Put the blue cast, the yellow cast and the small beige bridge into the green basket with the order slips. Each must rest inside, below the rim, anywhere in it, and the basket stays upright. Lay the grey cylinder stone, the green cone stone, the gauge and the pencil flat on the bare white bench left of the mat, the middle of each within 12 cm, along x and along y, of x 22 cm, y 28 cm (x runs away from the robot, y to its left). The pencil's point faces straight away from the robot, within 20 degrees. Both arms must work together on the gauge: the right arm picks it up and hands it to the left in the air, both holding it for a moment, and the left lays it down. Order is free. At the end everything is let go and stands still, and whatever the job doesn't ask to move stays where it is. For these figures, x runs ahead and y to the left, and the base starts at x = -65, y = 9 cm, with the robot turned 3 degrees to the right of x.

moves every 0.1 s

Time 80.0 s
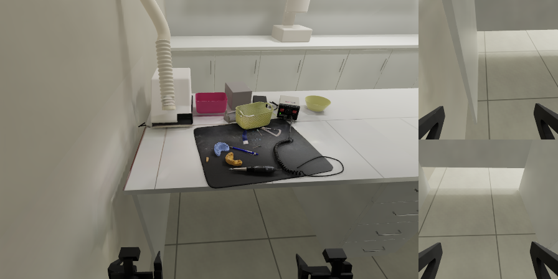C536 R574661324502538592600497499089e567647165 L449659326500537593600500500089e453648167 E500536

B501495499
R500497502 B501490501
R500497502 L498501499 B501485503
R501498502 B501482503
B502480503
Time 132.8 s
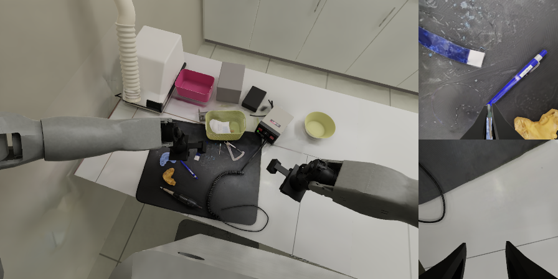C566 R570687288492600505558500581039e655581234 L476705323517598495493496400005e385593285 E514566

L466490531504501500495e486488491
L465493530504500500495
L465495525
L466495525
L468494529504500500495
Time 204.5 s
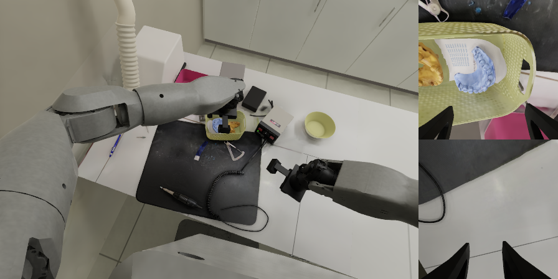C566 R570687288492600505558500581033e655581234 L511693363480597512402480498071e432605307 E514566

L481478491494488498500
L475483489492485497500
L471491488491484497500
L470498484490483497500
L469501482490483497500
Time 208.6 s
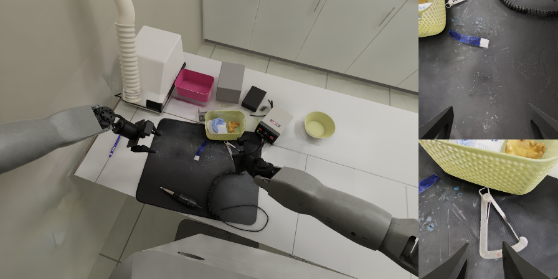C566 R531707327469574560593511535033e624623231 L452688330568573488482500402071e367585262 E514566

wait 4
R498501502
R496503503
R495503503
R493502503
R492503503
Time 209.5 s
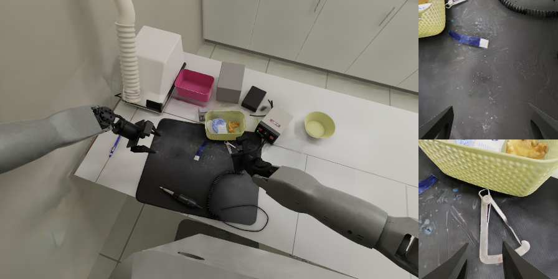C566 R530709328469574560593510535033e622624232 L452688330568573488482500402071e367585262 E514566

R494503503
R494503502
R494504503
R495503502
R495504502
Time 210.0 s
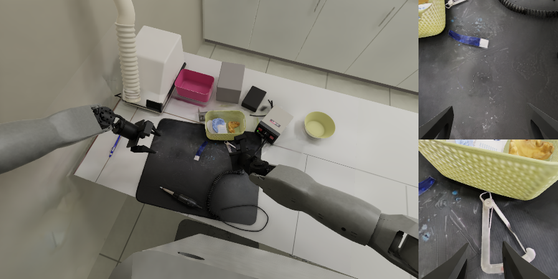C566 R528711330469574560593510535033e620625234 L452688330568573488482500402071e367585262 E514566

R496505502
R497505502
R496504502
R496506501
R497505501
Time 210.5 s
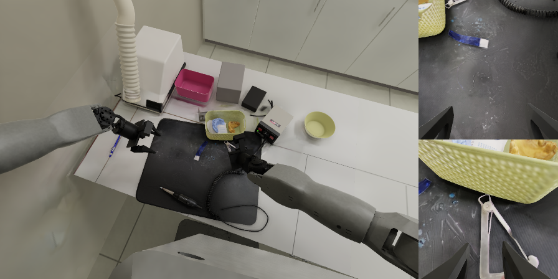C566 R528713332470574560593510534033e618626235 L452688330568573488482500402071e367585262 E514566

R496506500
R496507500
R496506500
R496505500
R496506500
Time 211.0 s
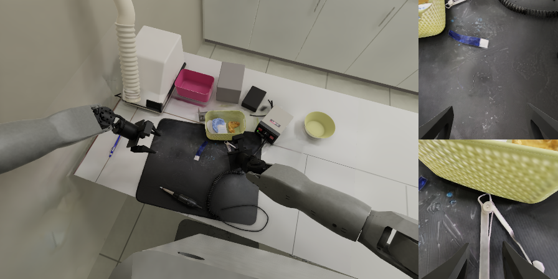C566 R527716333469574560593511534033e616627235 L452688330568573488482500402071e367585262 E514566

R497506500
R497506499
R496507499
R497506499e494504497
R500500500500500500500
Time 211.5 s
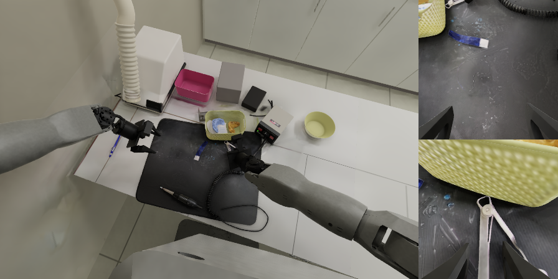C566 R526717334469573561593510535033e615628235 L452688330568573488482500402071e367585262 E514566

R500500500
hold
hold
R500501499500500500467
R500501499500500500467
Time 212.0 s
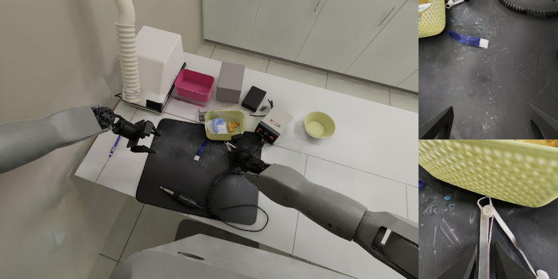C566 R526717334468572561593511535014e614628235 L452688330568573488482500402071e367585262 E514566

R500500500500500499483
R502500501500500499491
R502500500500500499491
R501500499500500500491
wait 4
R501493497 L500499500500500500466
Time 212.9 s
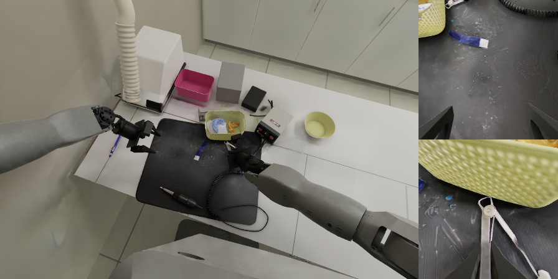C566 R526717334469573561593511535010e615628235 L452688330568573488482500402065e367585262 E514566

R501487495 L500499500500500500466
R496477492500497500491 L500499500500500500480
R492471491500495500491
R484468490501493501491
R479466492501491501491
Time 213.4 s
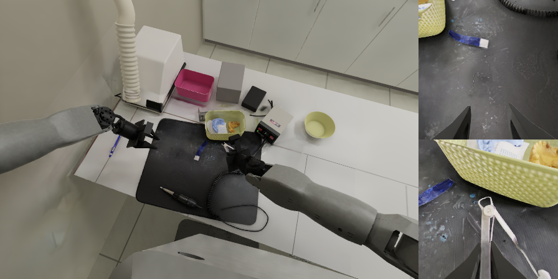C566 R523709329466574559591510540010e619626234 L452688330568573488482500402037e367585262 E514566

R482474494501492501491
R477480495501491501491e499499503
R470484493500488501491e494501506
R470486493500489501491
R463485495501488502491 L503499499499501499500
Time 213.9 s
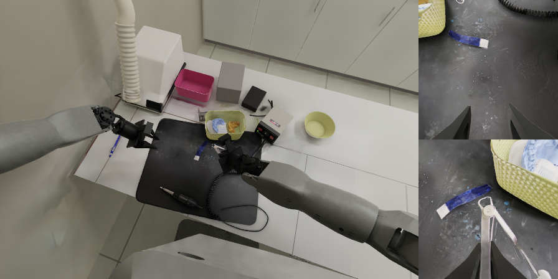C566 R512702324456574551582510556010e618625237 L452688330568572488482500402037e367585262 E514566

R458487494501486502491 L507500499499502498500
R463488497501488502491 L508500500
R464488497501489501491 L514501499500503497500
R466491496501488500491 L517502497499504497500
R467491495501488501491e484503511 L518501499499504497500
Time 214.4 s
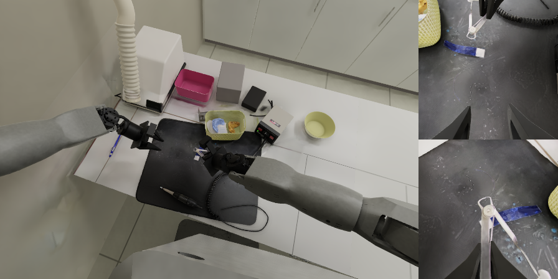C566 R495699321446574540568510573010e613624245 L457688328570569484478499402037e369588263 E514566

R477490499501493502491e488504504 L512499501500502498500
R482492500500496502491 L510500501500502498500
R483495495500494501491 L511501499500503498500
R483496495500494500491 L511501500500503498500
R483494496500495501491 L512500500500503498500
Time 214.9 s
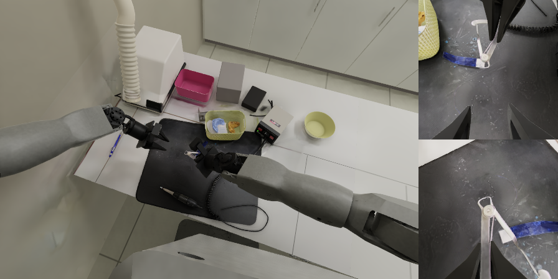C566 R488699318442574534560511579010e609625247 L462688328572566481474500403037e371591264 E514566

R485490500501496502491 L509500500
R488491501501496501491e493503500 L507500501500502499500
R490494500500497501491e493504499 L506500500
R489494499500497501491 L507500500500502499500
R487495495500496501491 L507501500
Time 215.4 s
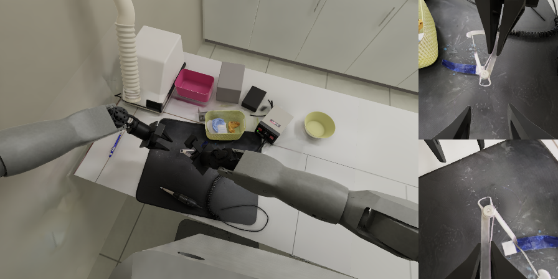C566 R484697319440573532556510582010e606626249 L465689328573565479472500404037e373593265 E514566

R489495496500497501491 L506501500
R493494500 L504500500
R496494501
R498495501
R498495501
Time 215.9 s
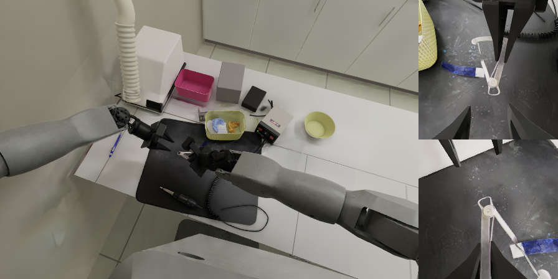C566 R482697318439573531555511583010e605626249 L466689328573565478471500404037e373594265 E514566

R498496500
R498497500
R499498500
R499498500
R499498500
hold
R499498500
L502501499
L503503498
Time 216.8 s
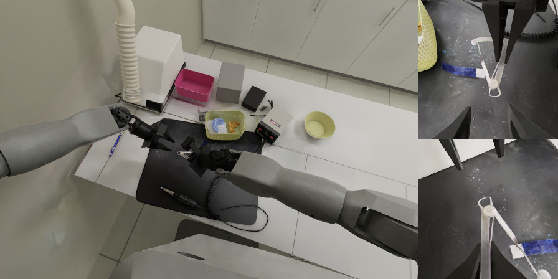C566 R482697318439573531555511583010e605626249 L467689327573565478471501404037e373594266 E514566

L504503497
L504504496
L504505497
L504504497
L504504497
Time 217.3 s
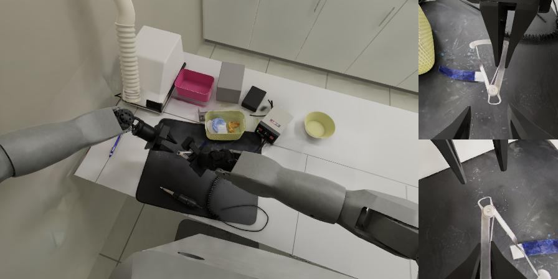C566 R482697318439573531555511583010e605626249 L469691327573565478470501405037e375596266 E514566

L504505496
L504504496
L504505496
L503505496
L503505496
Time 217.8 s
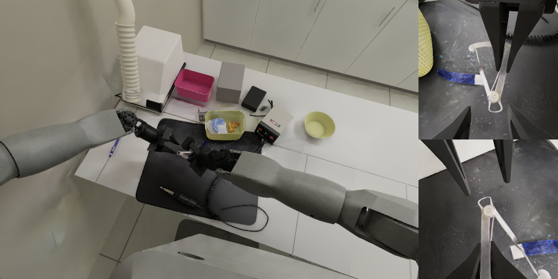C566 R482697318439573531555511583010e605626249 L471692326573565478470502405037e376597266 E514566

L503506495
L504506496
L504505496
L504505496
L504506497
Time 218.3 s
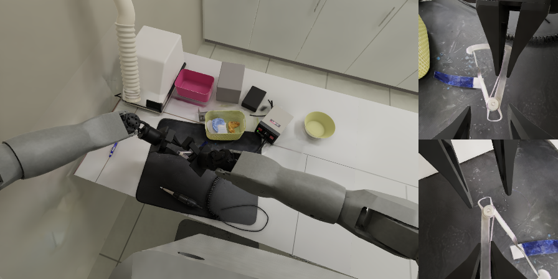C566 R482697318439573531555511583010e605626249 L473694325573565478470502405037e377599266 E514566

L504506497
L504506496
L504506496
L503506497
L501504497
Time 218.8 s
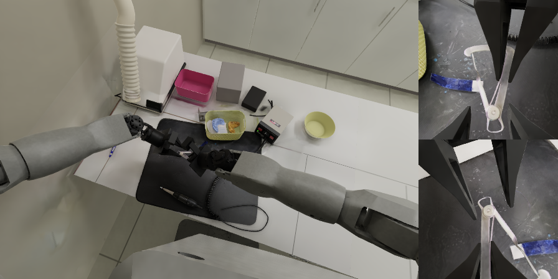C566 R482697318439573531555511583010e605626249 L476696324573565478470501405037e378601266 E514566

L500501498
L499501498
L498501498
L498501499
hold
hold
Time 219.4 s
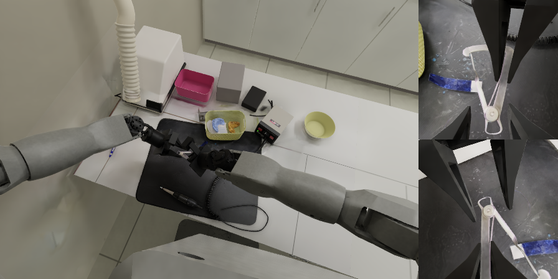C566 R482697318439573531555511583010e605626249 L476697324573565478470501405037e378601266 E514566

hold
L500499500499500499463
L500499500500500499463
L500500501500499500478
L500500500500500500484
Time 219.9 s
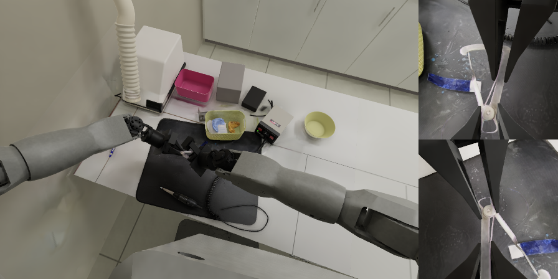C566 R482697318440573531555510583010e605626249 L475697323573564478471501404016e378601266 E514566

L500499500500500500484
L500499500500500500484
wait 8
R500499500500500500520
R500499500500500500520
R501499501500500500516
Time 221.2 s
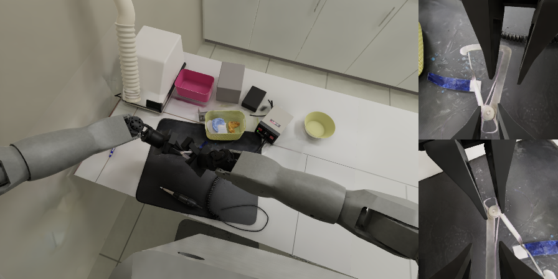C566 R481696317438573529554512584027e605626249 L475697323573564478471501404016e378601266 E514566

R502500503
R502500503
R502500503
R501500502
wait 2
R504492499
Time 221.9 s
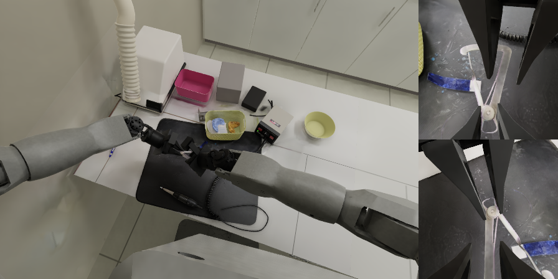C566 R481696318439573530554511583028e606625249 L475697323573564478471501404016e378601266 E514566

R507486497
R515480491
R526481489
R534484485e531492479 L496499500500498500490
R536486483e532492476 L492499500500496500490
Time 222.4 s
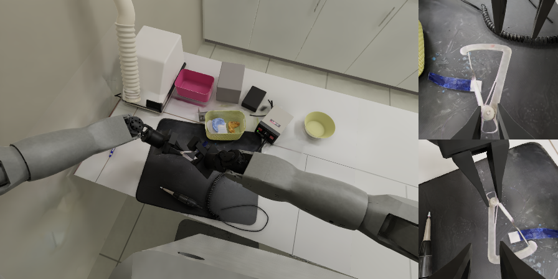C566 R487687314438572530553511584028e614623246 L475697324574564478471501404016e378601266 E514566

R532486484 L490500498500495500490
R531494478 L480501497500492501490
R532496477 L473499498500488500490
R523499485 L478500497499492501490
R517501489 L473502495499491501490
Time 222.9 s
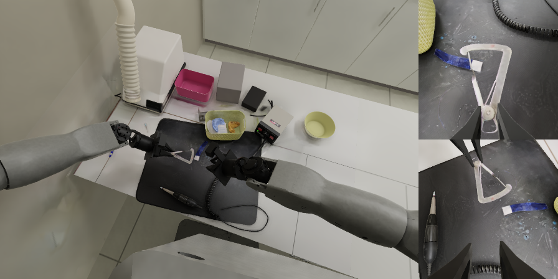C566 R503682307439573532555510583028e627618237 L465698323576565491487501401016e372595261 E514566

R513499490 L469499497499486500490
R509498490 L474499495499488500490
R508501493 L465502493499488502490
R505503497 L464500496500484501490
R501502497 L472500493499489500490
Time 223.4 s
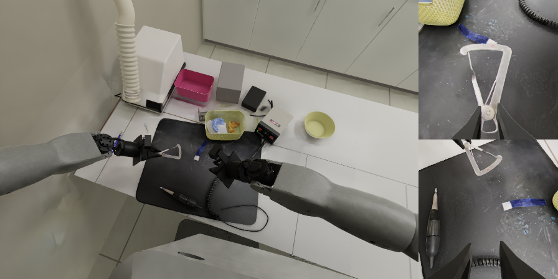C566 R504681305439572531554510583028e630616235 L452698322576565510512501401016e365586255 E514566

R501501497 L469500493499489500490
R501501497 L466499498500484500490
R501501497 L474499496500488500490
R501501498 L469501493499489501490
L466500497500485500490
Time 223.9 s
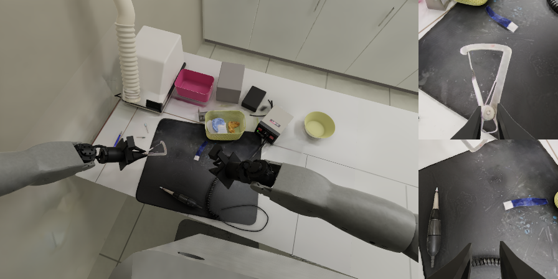C566 R504681304439573531554510583028e630617235 L437697323572564528536501407016e360578251 E514566

L473501495499488500490
L470503493499489501490
L467502497500485500490
L473502496499488500490
L470505495499489501490
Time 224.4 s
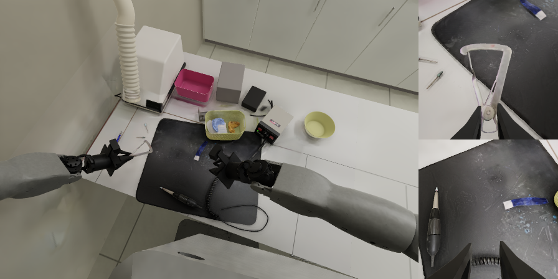C566 R505681304439573531554510583028e630616235 L424699322563564543556501417016e358572248 E514566

L467507497500485500490e497496491
L473507496500488500490e498498491
L470516494499487500490
L471523495499486500490
L481519496499490500490
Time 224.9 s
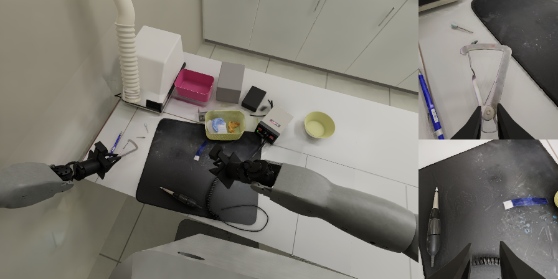C566 R505681304439573531554510583028e630616235 L409705322551564557573502432016e357574245 E514566

L491517498499493499490
L492516501500493499490
L491515502500494500490
L496513501500496500490
L499511502
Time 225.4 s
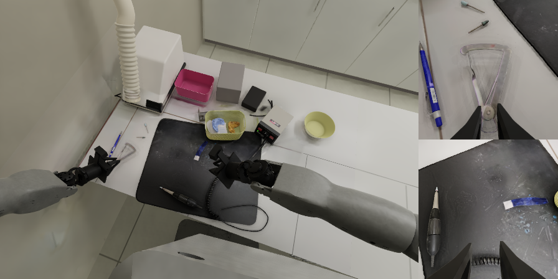C566 R505681304439573531554510583028e630616235 L405713321547565560579500438016e359580244 E514566

L500509503501498499490
L501506503
L502504504
L503504505
L503502505
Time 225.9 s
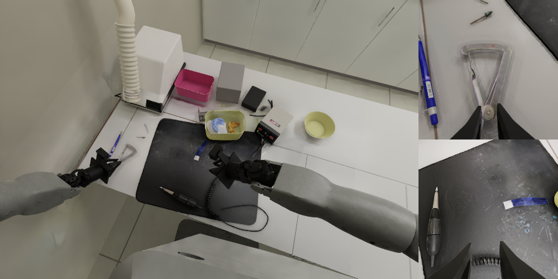C566 R505681304439573531554510583028e630616235 L405717322546565561580500440016e361584243 E514566

L503503505
L503504504
L502502504
L503499503
L502498502
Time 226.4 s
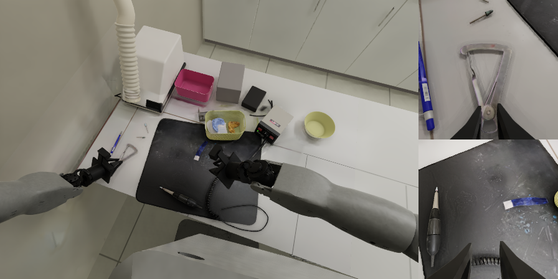C566 R505681304439573531554510583028e630616235 L406718323546564562580500440016e362586243 E514566

L501498502
L501498502
L501498502
L501498502
L501499501
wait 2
L500498500499500500526
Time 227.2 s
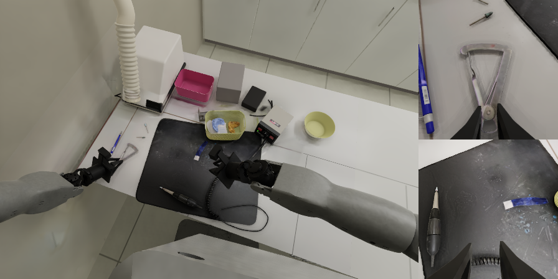C566 R505681304439573531554510583028e630616235 L406718323546564562580500440018e361586243 E514566

L500498500500500501526
L497492499500500501521
L496488496
L493479492
L488474488
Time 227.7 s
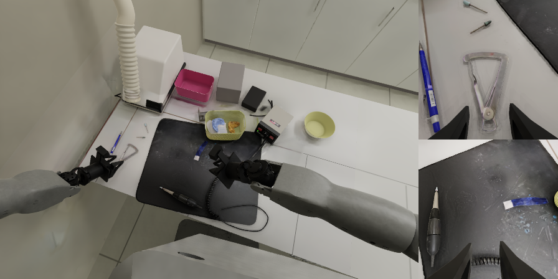C566 R505681304439573531554510583028e630616235 L406712322546564561580500440040e359580244 E514566

L486466484
L484460483
L485463484
L486469486
L490477489
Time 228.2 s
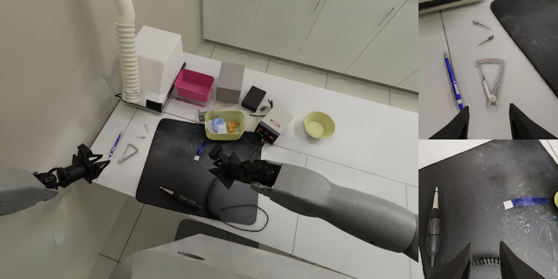C566 R505681304439573531554510583028e630616235 L400695317546564562580501440040e354561246 E514566

L494483490
L496491494
L497497495
L499499497
L500500497
L500500497
L499500497
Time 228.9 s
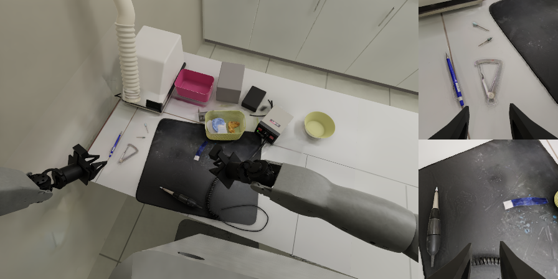C566 R505681304439573531554510583028e630616235 L399692315546564562580501439040e354556247 E514566

L499500498
hold
hold
hold
hold
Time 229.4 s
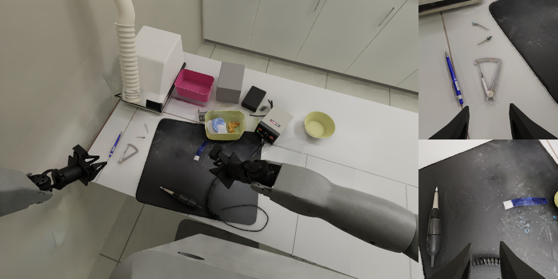C566 R505681304439573531554510583028e630616235 L399693315546564561580501440040e354556247 E514566

hold
hold
hold
hold
hold
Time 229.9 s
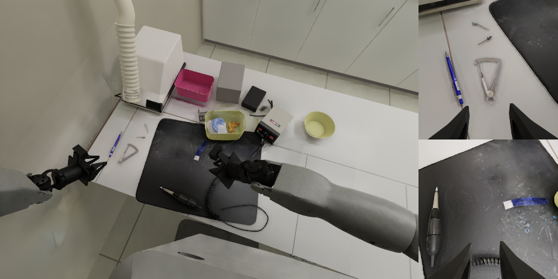C566 R505681304439573531554510583028e630616235 L399693315546564561580501440040e354556247 E514566

hold
hold
hold
hold
hold
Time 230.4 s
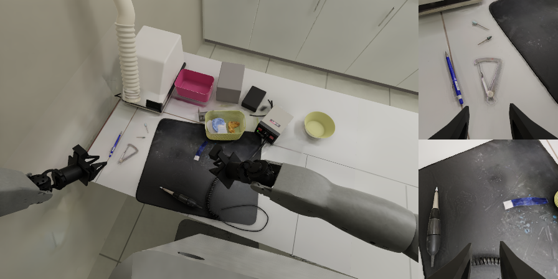C566 R505681304439573531554510583028e630616235 L399693315546564561580501440040e354556247 E514566

done
